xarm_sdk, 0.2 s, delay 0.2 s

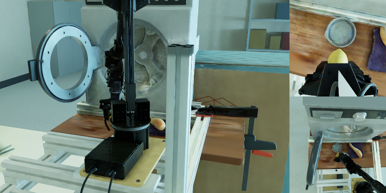R 191 133 51, 20 13 -97, 24 -97 -8, 37. Camera -623 -256 392, 90 32 -29, 33 -94 0
arm.set_servo_cartesian([190.9, 132.8, 51.1, -175.4, -12.9, 13.1])
arm.set_gripper_position(627)

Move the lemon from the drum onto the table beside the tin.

arm.set_servo_cartesian([187.1, 134.6, 36.6, -175.6, -12.7, 14.0])
arm.set_gripper_position(0)
